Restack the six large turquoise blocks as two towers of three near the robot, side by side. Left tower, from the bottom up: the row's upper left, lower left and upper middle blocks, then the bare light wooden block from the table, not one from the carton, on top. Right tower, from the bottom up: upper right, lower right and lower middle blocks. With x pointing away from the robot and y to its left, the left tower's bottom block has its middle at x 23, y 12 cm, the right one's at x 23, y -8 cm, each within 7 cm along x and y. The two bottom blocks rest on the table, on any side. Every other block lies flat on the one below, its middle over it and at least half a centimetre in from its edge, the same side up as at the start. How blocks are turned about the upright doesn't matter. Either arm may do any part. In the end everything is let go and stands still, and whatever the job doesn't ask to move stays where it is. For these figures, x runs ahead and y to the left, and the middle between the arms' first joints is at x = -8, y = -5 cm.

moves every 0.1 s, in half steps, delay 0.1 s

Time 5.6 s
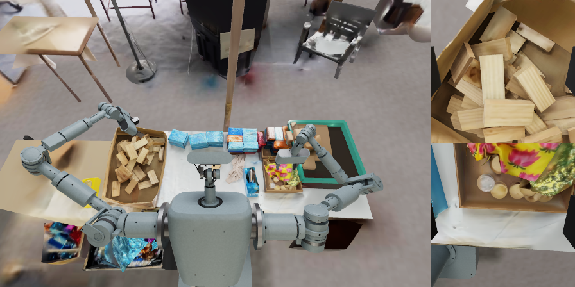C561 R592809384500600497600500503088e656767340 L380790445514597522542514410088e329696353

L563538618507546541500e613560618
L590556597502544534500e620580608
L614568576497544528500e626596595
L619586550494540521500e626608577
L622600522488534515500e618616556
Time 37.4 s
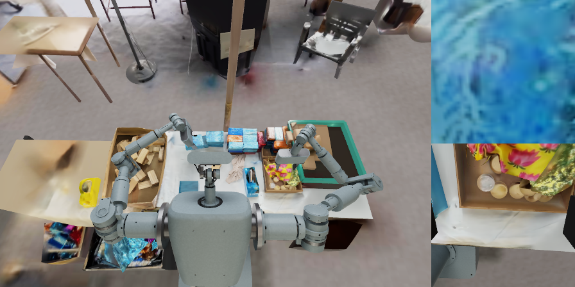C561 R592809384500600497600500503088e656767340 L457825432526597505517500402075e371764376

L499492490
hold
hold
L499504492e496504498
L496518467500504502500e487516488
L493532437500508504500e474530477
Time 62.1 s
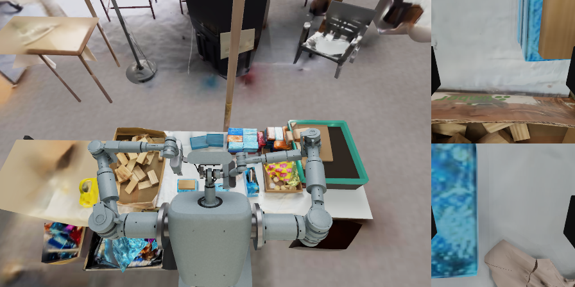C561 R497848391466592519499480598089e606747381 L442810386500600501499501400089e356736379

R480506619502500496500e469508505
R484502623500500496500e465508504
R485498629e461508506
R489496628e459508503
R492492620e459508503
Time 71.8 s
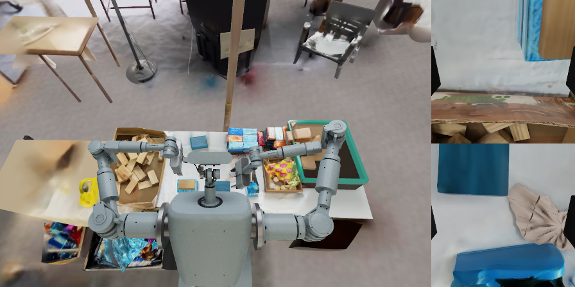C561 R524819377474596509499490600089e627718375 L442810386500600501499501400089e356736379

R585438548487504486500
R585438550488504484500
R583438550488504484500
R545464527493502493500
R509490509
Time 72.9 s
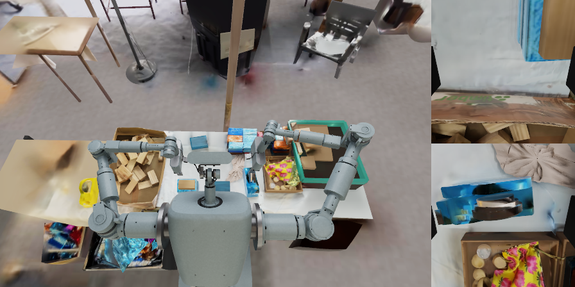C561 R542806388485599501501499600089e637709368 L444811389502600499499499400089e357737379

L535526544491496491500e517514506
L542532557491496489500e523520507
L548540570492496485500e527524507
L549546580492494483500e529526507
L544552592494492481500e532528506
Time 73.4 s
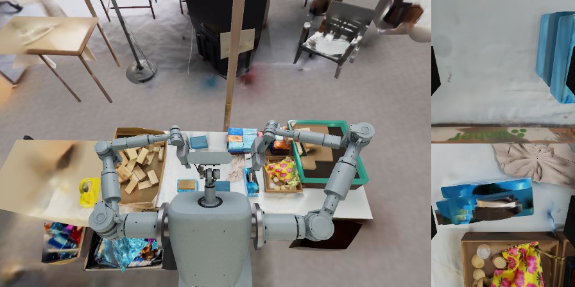C561 R542806388485599501501499600089e637709368 L457821408517598491503491400089e363743380

L536556605496490481500e534530506
L526560608500490484500e536530504
L513562612504488484500e534530502
L504562609506488487500e532530502
L492558604507488489500e532528500
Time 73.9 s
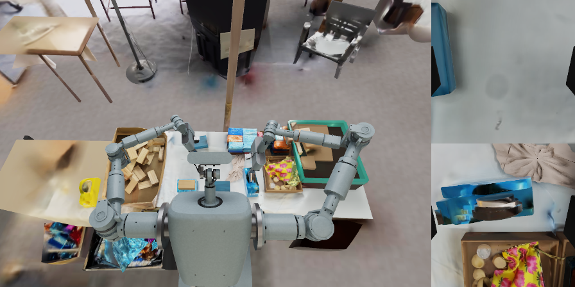C561 R542806388485599501501499600089e637709368 L462837437532595496510493401089e372750381

L483554593509490491500e528526499
L478548582511490493500e524522499
L478540566508492497500e520518498
L481530546506494499500e518514500
L489516525e508508499
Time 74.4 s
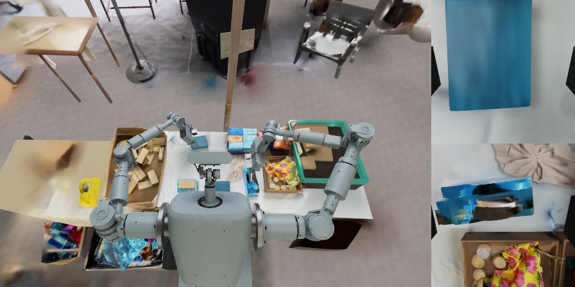C561 R542806388485599501501499600089e637709368 L457847455537593506517499401089e378755381

L495506507e502502500
hold
hold
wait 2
L502512502
L506522503
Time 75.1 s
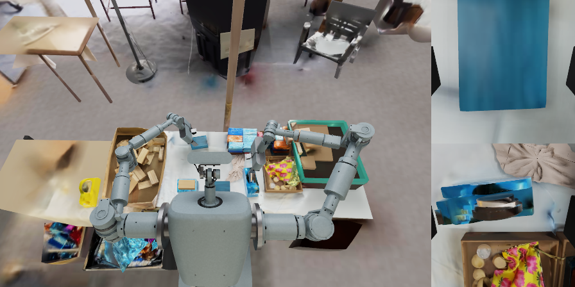C561 R542806388485599501501499600089e637709368 L457849456537593506517500401089e380756381

L508526499
L508524499
L508524501
L510524501
L510526499
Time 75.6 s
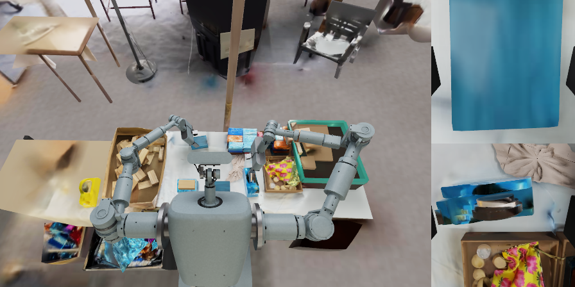C561 R542806388485599501501499600089e637709368 L459856456537593506517500401089e384759381

L512526499
L512526501
L510526501
L510526499
L510520499
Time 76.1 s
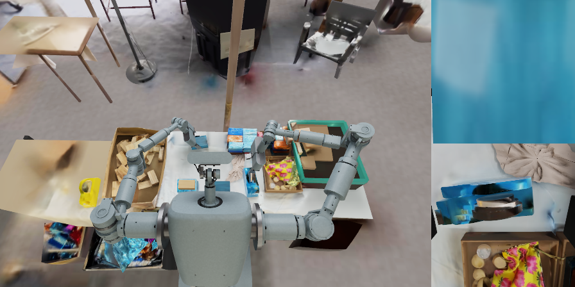C561 R542806388485599501501499600089e637709368 L461863457537593506517500401089e390762380

L504508498500500500494
L502502500502500500494
L500500500500500500487
L498500500500500500487
L500500500500500500487
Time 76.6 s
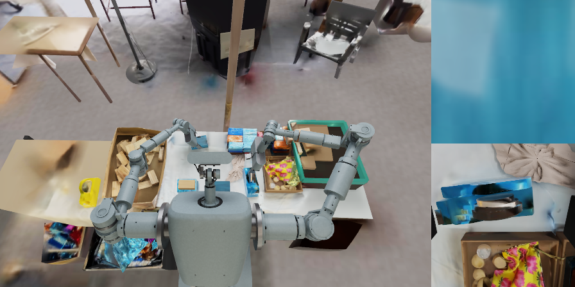C561 R542806388485599501501499600089e637709368 L463864457537593507517500401075e392763380

L502500498500500500488
L500500500500500500489
L498500500500500500494
L500500500500500500494
L500476500500500500494
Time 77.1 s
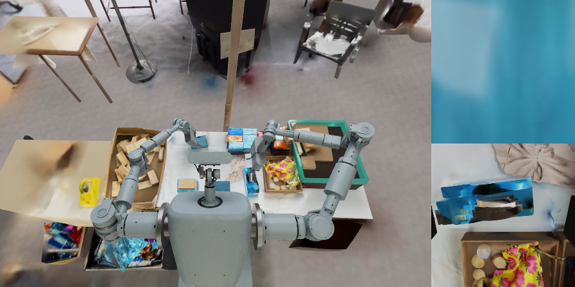C561 R542806388485599501501499600089e637709368 L463863456537593506517500401075e389762380

L500450500500500500504
L508440483
L514438463
L528438435
L529442421
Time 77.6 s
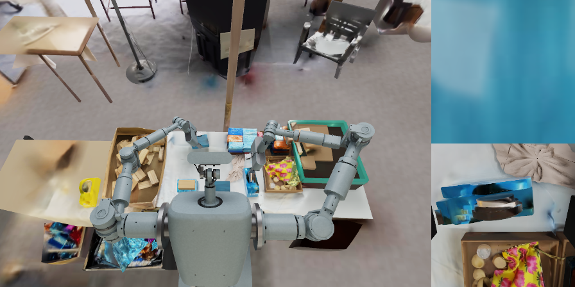C561 R542806388485599501501499600089e637709368 L468848445537593506517499401075e379756381

L532442417
L534440415
L522466450
L503492492
hold
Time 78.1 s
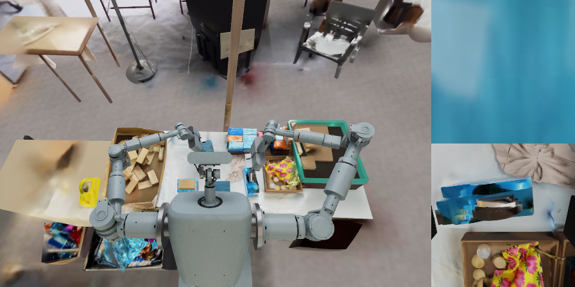C561 R542806388485599501501499600089e637709368 L474838432538592506517500401075e372751381

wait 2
L508502487e500502500
L530506449500504502500e508504501
L557508404500510504500e522508503
L576508368500514504500e532510504
L581506338500514504500e538510504
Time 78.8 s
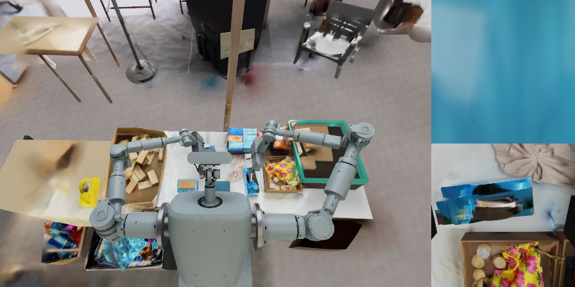C561 R542806388485599501501499600089e637709368 L483839414535593504512500401075e375752381

L577498324500514502500e540510505
L567490320500516498500e536512502
L551486337499514494500e530510501
L533486373499510494500e524508501
L517490421500508498500e516504500
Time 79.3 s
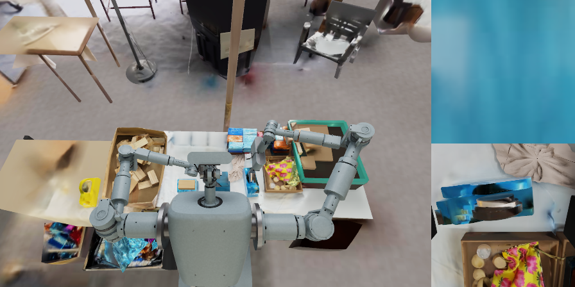C561 R542806388485599501501499600089e637709368 L499837370537593500500500400075e383755382

L507496473e508502501
L503500494
hold
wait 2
L500512500
L500524500498498498500
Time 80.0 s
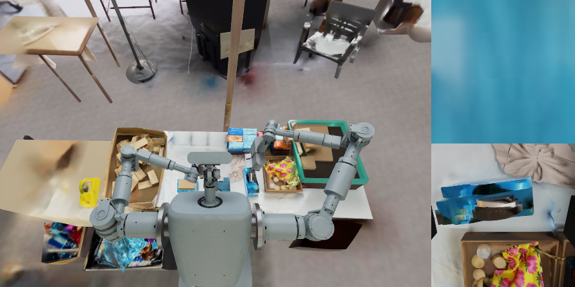C561 R542806388485599501501499600089e637709368 L500837368537593500499500400075e384756382

L498528498
L498526498
L498518500
L498514500
L500508500500500500514
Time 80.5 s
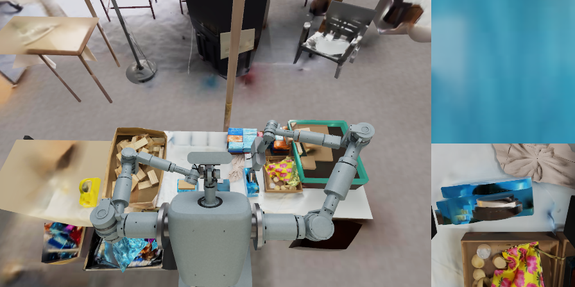C561 R542806388485599501501499600089e637709368 L500843367538592499500500400075e384759381

L500502500500500500514
L500500500500500500505
hold
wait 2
L484458500
L466416500
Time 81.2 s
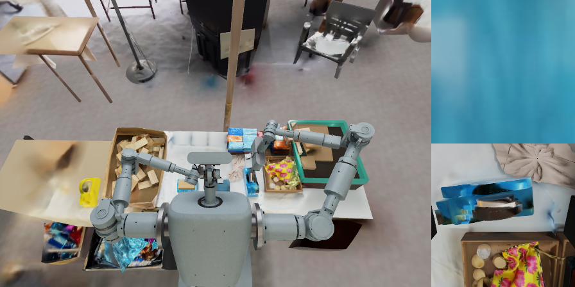C561 R542806388485599501501499600089e637709368 L499840366538592498499499400089e383757381

L480398502
L498396504e497454512
L502440502e501480506
L506484503
hold
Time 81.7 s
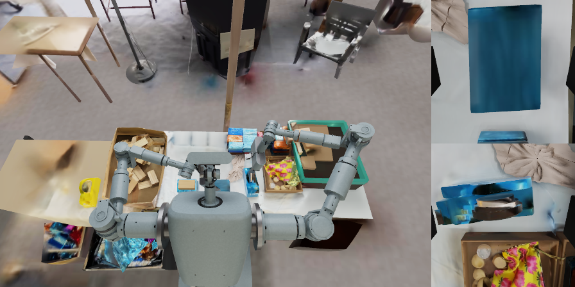C561 R542806388485599501501499600089e637709368 L496821367539592500500500400089e379749383

hold
hold
hold
hold
hold
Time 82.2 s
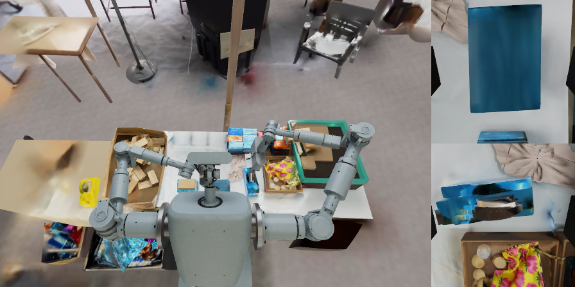C561 R542806388485599501501499600089e637709368 L496821367539592500500500400089e379749383

hold
hold
hold
hold
hold
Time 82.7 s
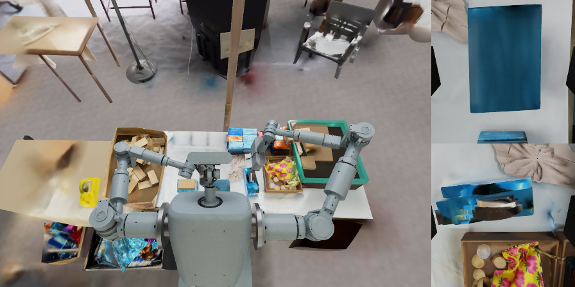C561 R542806388485599501501499600089e637709368 L496821367539592500500500400089e379749383

hold
hold
hold
hold
hold
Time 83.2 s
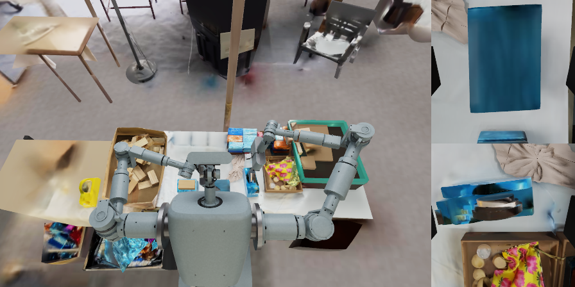C561 R542806388485599501501499600089e637709368 L496821367539592500500500400089e379749383

done
